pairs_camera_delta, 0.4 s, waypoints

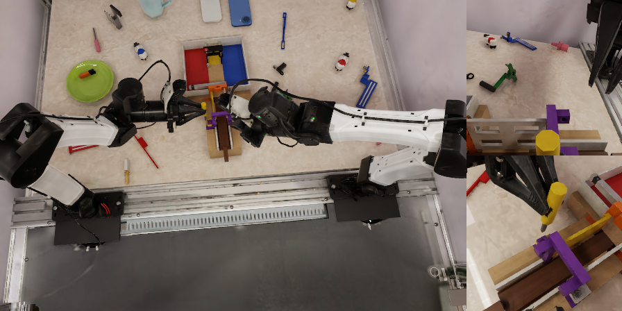R 5 -85 809, -66 -10 75, 41 -88 24, 15. L -88 -123 842, 98 -6 19, 14 88 -46, 12. Camera 912, 0 -28 -96

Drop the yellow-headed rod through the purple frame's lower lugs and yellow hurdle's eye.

R: position x=+0 y=+0 z=+0 grip=-1 | L: position x=+3 y=+0 z=-9 rotation rx=+2.2 ry=+2.0 rz=+0.2 grip=-12
